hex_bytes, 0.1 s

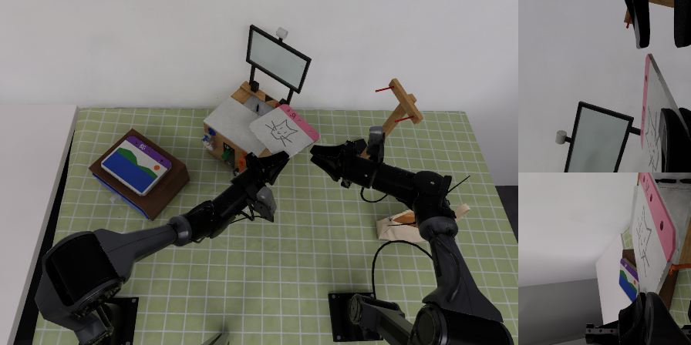R 173 577 331, -80 30 52, 26 95 -14, 23. L 98 595 329, 78 -13 61, 27 95 -14, 4. Camera 851, 7 90 44, 100 -7 0

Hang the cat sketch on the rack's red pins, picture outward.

800800800800800800C157F68018017FE7F97E2FFF
